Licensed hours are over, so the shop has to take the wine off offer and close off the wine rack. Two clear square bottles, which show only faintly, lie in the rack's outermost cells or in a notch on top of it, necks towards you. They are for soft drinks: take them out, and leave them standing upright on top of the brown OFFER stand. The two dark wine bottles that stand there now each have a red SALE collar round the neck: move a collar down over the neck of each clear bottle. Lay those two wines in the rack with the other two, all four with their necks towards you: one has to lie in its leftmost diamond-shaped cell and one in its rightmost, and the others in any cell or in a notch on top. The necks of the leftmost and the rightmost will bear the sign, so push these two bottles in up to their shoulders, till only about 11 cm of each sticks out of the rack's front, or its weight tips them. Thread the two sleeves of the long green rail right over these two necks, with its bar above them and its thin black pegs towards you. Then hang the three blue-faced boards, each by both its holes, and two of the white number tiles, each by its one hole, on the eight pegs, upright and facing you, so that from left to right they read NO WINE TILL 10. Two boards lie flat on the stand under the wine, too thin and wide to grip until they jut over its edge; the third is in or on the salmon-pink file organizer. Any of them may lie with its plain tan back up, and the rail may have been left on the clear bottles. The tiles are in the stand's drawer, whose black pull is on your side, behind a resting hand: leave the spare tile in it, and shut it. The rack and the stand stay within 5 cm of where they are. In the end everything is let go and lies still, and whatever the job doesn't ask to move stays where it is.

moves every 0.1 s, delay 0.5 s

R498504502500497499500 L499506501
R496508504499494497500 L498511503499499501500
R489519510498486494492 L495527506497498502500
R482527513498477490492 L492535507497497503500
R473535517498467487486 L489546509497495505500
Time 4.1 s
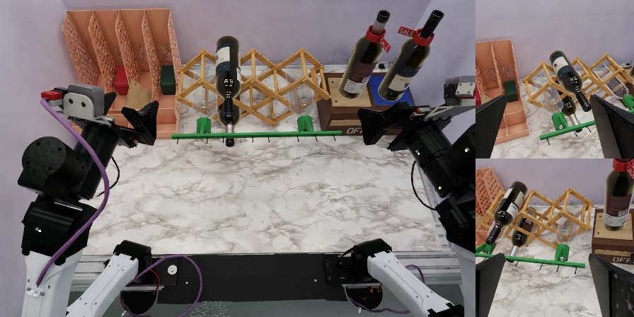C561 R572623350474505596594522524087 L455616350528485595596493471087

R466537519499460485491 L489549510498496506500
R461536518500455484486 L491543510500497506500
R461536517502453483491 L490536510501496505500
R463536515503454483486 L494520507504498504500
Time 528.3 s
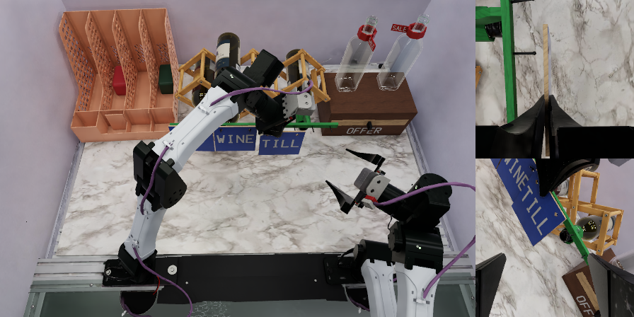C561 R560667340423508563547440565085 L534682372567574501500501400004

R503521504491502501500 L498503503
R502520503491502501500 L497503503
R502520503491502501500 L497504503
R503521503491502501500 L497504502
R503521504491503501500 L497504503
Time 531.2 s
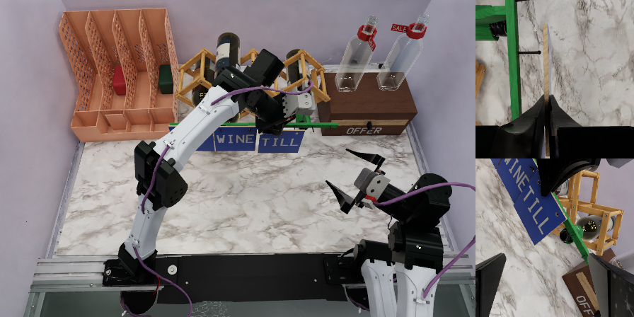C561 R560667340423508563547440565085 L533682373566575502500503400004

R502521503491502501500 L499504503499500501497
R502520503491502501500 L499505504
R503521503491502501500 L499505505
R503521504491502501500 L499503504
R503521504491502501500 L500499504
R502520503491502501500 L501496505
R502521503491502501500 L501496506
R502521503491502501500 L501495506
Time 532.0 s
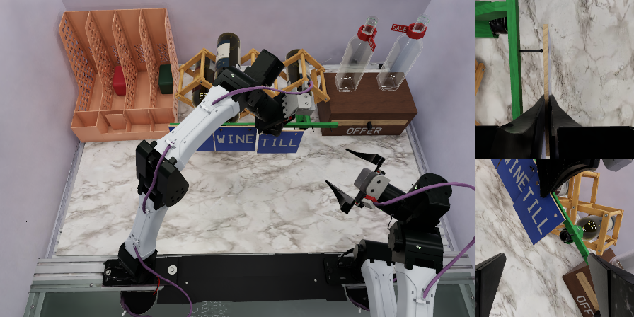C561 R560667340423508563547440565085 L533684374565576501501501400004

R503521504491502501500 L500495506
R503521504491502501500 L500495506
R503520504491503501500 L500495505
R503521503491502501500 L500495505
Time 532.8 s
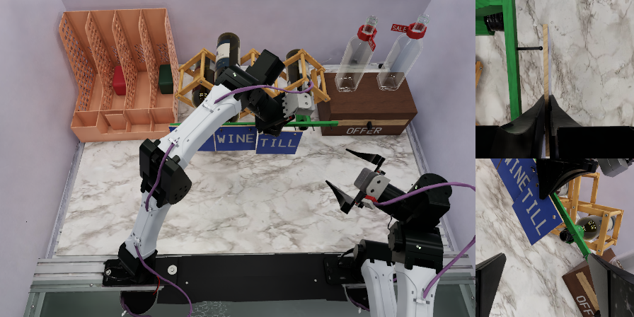C561 R560667340423508563547440565085 L533685374564577500501500400004

R503520503491502501500 L500495506
R503521504491502501500 L500495505
R503521504491502501500 L500495505
R502520503491502501500 L501496505
R502521503491502501500 L501496505
R503521503491502501500 L500496505
R503520504491503501500 L500496505
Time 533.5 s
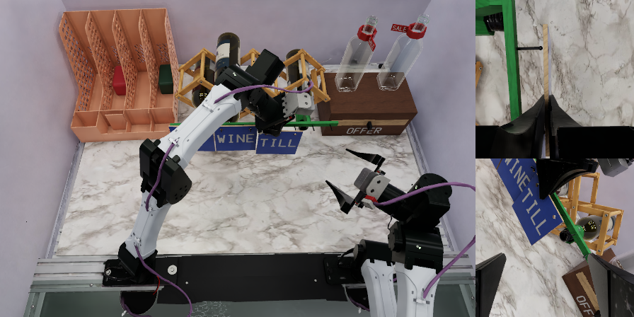C561 R560667340423508563547440565085 L533686374564577500500499400004

R503521504491502501500 L501496505
R502520503491502501500 L501496505
R503520503491502501500 L500496505
R503520503491502501500 L501496505
R503520504491502501500 L501496505
R502521503491502501500 L500496505
R502521503491502501500 L500496505
R503520503491502501500 L501496505
R503520504491502501500 L501496505
R503521504491502501500 L500496505
R502521503491502501500 L500496505
R502520503491502501500 L502494502502500498497
R503520503491502501500 L504492500503501497497
R503521504491503501500 L504490493503501497497
R503520504491502501500 L504488487503501497497
R503521503491502501500 L504484481503501497497
R503521503491502501500 L504473476504501496497
R502520503491502501500 L503466473504500495497
R502520503491502501500 L504465472503500495497
R502521503491502501500 L502472475502499496497
R503521504491502501500 L501480480500499497497
R503521504491502501500 L499486485
R503520504491503501500 L500488489
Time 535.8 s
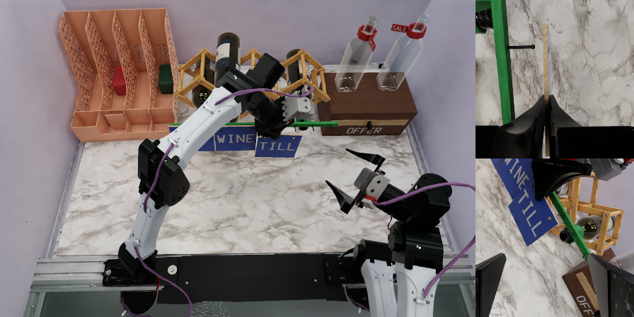C561 R560667340423508563547440565085 L533685371563577500499500400004

R503521503491502501500 L500488489
R503521504491502501500 L500488489
R503520504491502501500 L500488489
R502520503491502501500 L501487489
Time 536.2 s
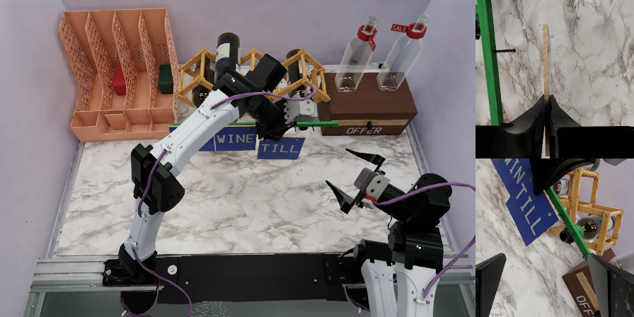C561 R560667340423508563547440565085 L533681367564576500499501400004

R502521503491502501500 L501486490
R503520503491502501500 L501486491501499497497
R503521504491503501500 L501487492502499498497
R503521504491502501500 L501488493
R503520503491502501500 L502488494502500498497
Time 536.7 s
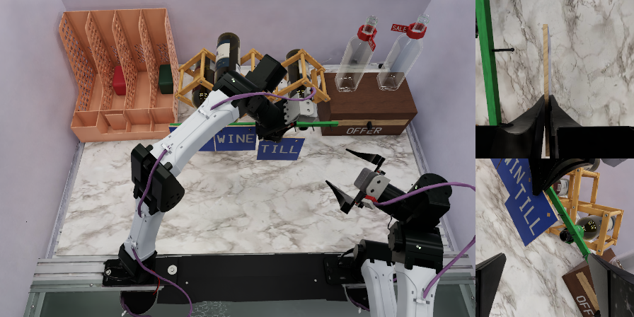C561 R560667340423508563547440565085 L533682367564577500499500400004

R503520504491502501500 L502489494502500497497
R502520503491502501500 L502489494501500497497
R502521503491502501500 L502489494501500497497
R503521503491502501500 L502488495502500497497
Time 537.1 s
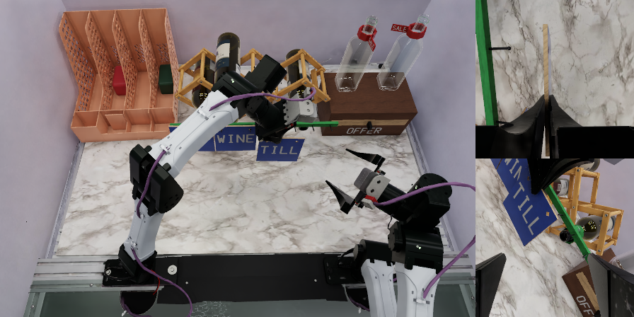C561 R560667340423508563547440565085 L533681366564577500500500400004

R503520504491502501500 L502488495502500497497
R503521504491502501500 L502488494502500497497
R502520503491502501500 L502488494502500497497
R502520503491502501500 L502488495502500497497
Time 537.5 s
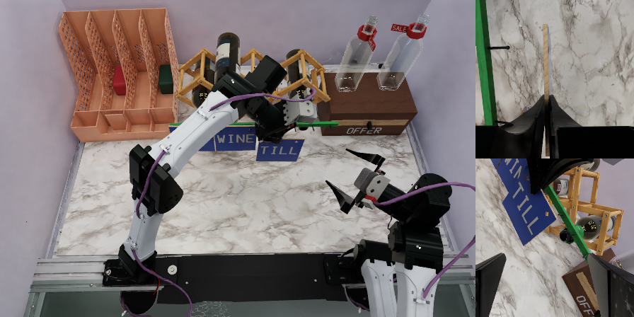C561 R560667340423508563547440565085 L532681366564577500500500400004

R503520503491502501500 L503487495502500497497
R503521504491503501500 L503487495502500497497
R503521504491502501500 L503487495502500497497
R502520503491502501500 L503487495502500497497
R503520503491502501500 L503487495502500497497
R503520503491502501500 L503487496502500497497
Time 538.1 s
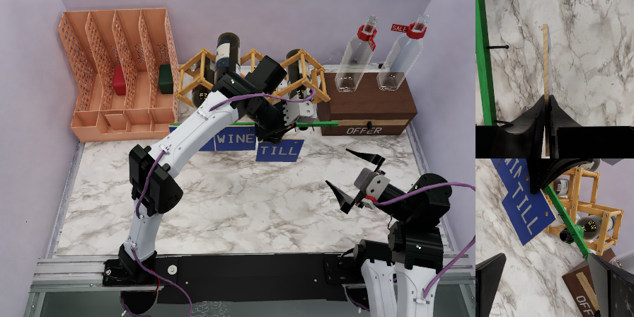C561 R560667340423508563547440565085 L532681366564577500500500400004

R503521504491502501500 L502489497502500497497
R502521503491502501500 L502493499
R502520503491502501500 L501497501
R503520503491502501500
R503521504491503501500 L501502501
R503520504491502501500 L501502501
R503520503491502501500 L501502501
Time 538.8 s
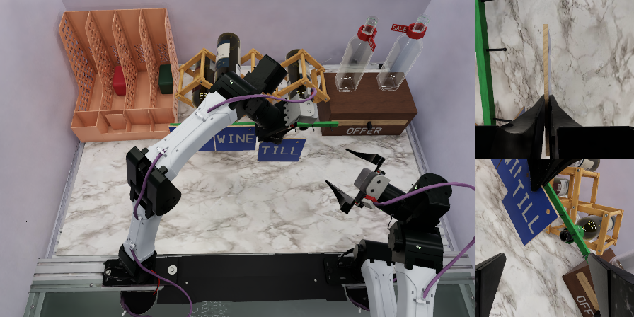C561 R560667340423508563547440565085 L533678364566575501500501400004

R503521503491502501500 L501502501
R502520503491502501500 L501502501
R502520503491502501500 L501502501
R502520503491502501500 L500502500
R503521504491502501500 L500503500
R503520504491502501500 L500503500
R503519503491502501500 L500502500
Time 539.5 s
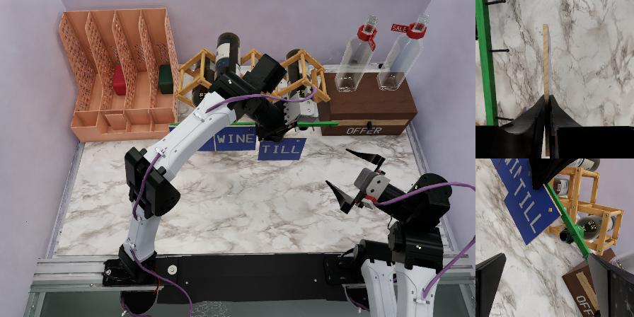C561 R560667340423508563547440565085 L533677364566575501500502400004

R503517503492502501500
R502517503492502501500
R502516503493502500500
R502516503493502500500
R502516503493502501500
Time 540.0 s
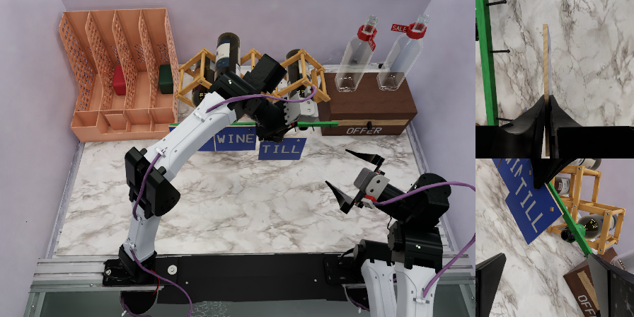C561 R560668340423509563547441565085 L533678365566575501500502400004

R502516502493501501500
R501516502493501501500
R501515502493501501500
R500515501493500501500
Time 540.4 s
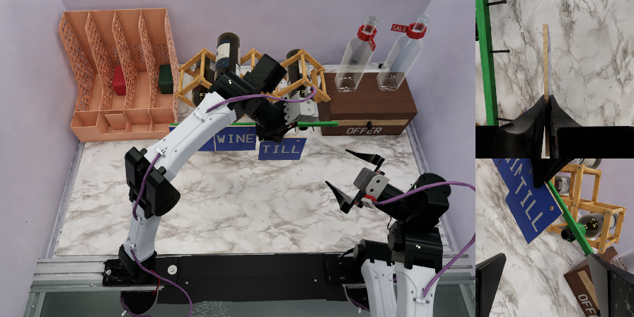C561 R561668341424509564548441565085 L533678365566575501500502400004

R501515502493501501500
R501515502493501501500
R501515502493501501500
R501515502493501501500
R501515502493501501500
R501514501493501501500
R501510501495500500500
R501506501497500500500
R500503501
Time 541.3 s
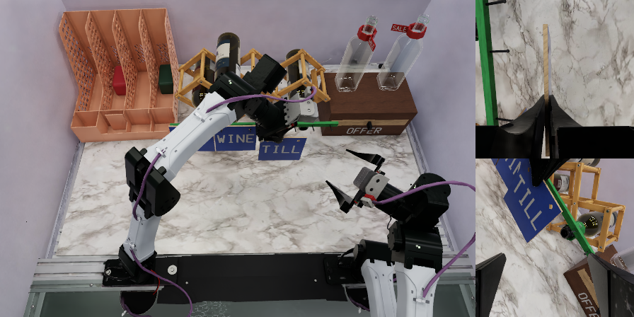C561 R561668341424509564548441565085 L533678365566575501500502400004

hold
hold
hold
L500503505
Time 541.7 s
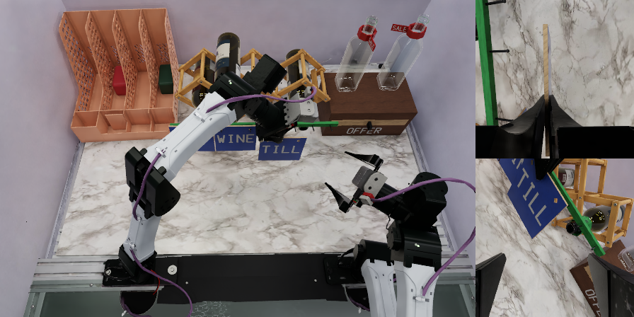C561 R561671341424512564549445568085 L533678365566575501500502400004

L501504511499500500497
L501507517
L502510522
L501515524
L500520522497501501497
L500518514497502501497
L500513508497503501497
L501508505498503500497
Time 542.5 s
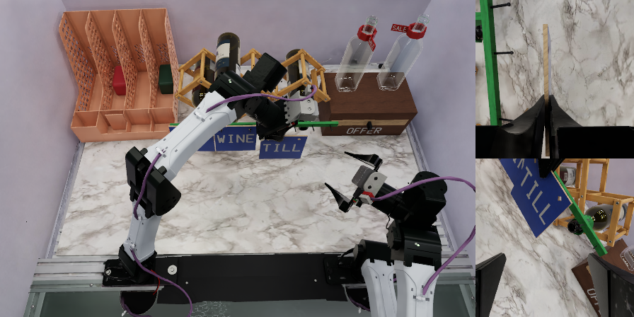C561 R561672341424512564549445568085 L534677368567574503502503400004

L502507503498503500497
L501508503498503500497
L500508503498503501497
L500508503498502501497
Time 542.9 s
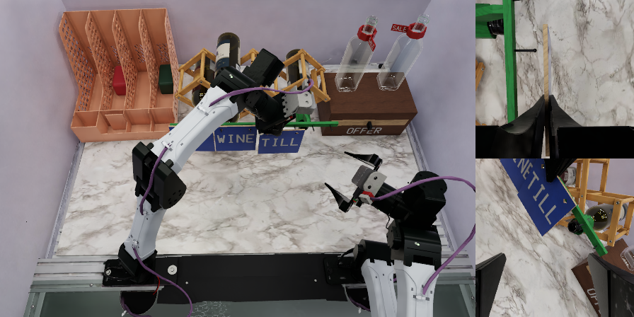C561 R561672341424512564549445568085 L533680372566575503503502400004

L500508503498502501497
L500508503498502501497
L500509503498502501497
L500508503498502501497
L500509503498502501497
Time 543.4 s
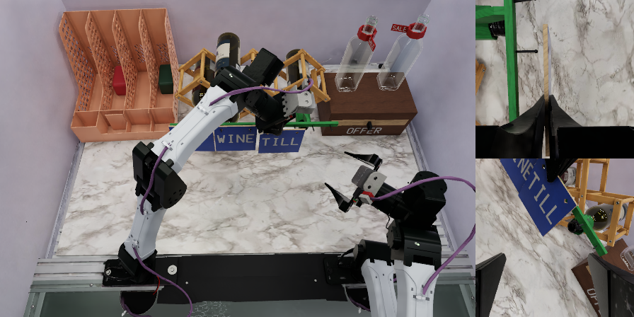C561 R561672341424512564549445568085 L533680372567574503502502400004

L500508503498502501497
L500509503498502501497
L500509503498502501497
L500508503498502501497
L500509503498502501497
L500509503498502501497
L500509503498502501497
L500509503498502501497
L500509503498502501497
L500508503
L500506502
hold
L500497498
L501496498
L501497499
L500498499
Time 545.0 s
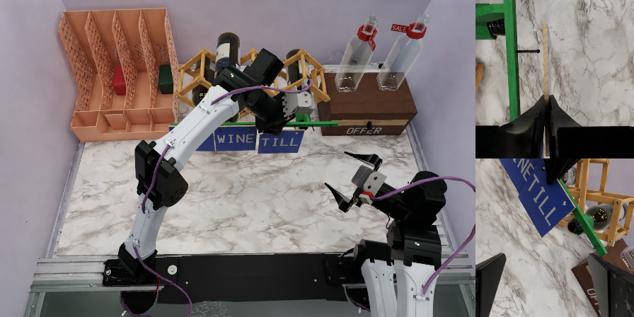C561 R561672341424512564549445568085 L533683373566575501501500400004

hold
hold
hold
hold
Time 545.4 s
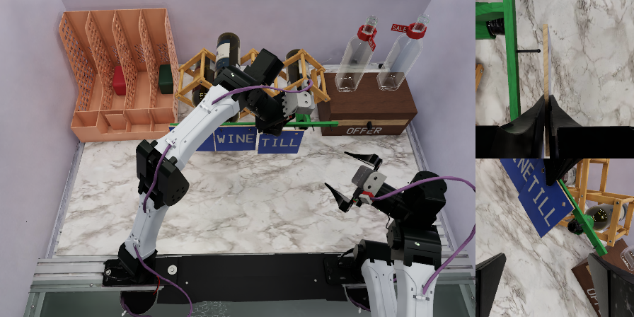C561 R561672341424512564549445568085 L533683373566575501501500400004

L500499501
L500500503
L500501504499500500497
L500502505
L499504504
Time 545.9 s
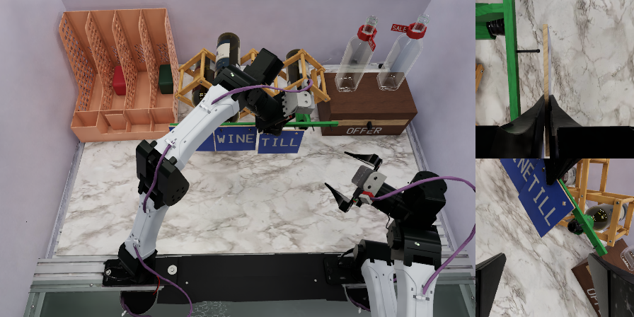C561 R561672341424512564549445568085 L533682373566575501500500400004

L499504504
L498504505
L498503506
L499503507
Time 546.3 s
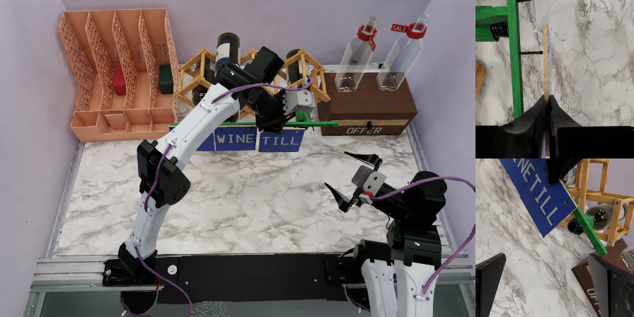C561 R561672341424512564549445568085 L534682374567575500500500400004

L499502507500500501497
L499501505
L499501502
hold
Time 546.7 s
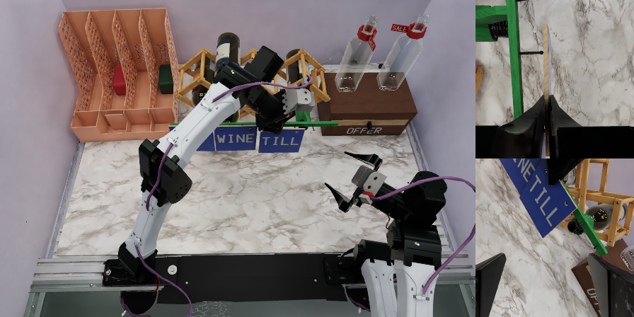C561 R561672341424512564549445568085 L534682374567575499500499400004

hold
hold
L499500502500499501497
L499500504
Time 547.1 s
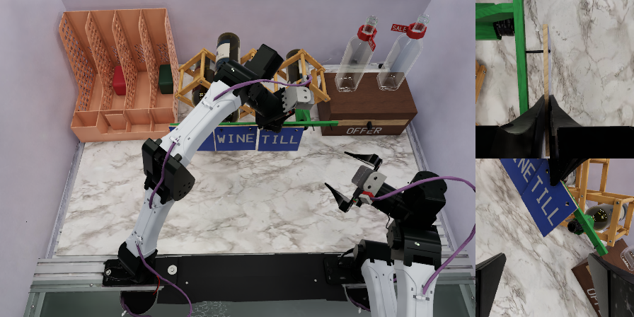C561 R561672341424512564549445568085 L534683376566575499500499400004

L499500505
L499502506
L499501505
L499501504
L499501503
L499502502
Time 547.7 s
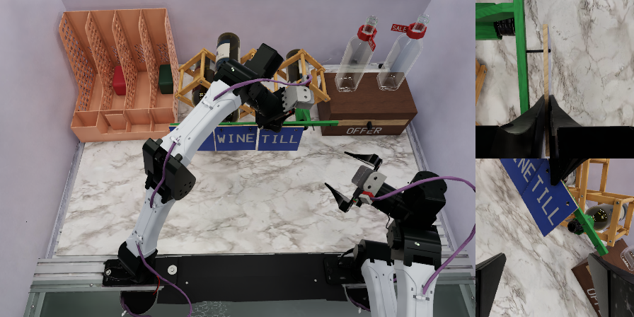C561 R561672341424512564549445568085 L533683376566575499500498400004

L500502502501500501514
L500502502501500501509
L500502502501500501508
L500502502
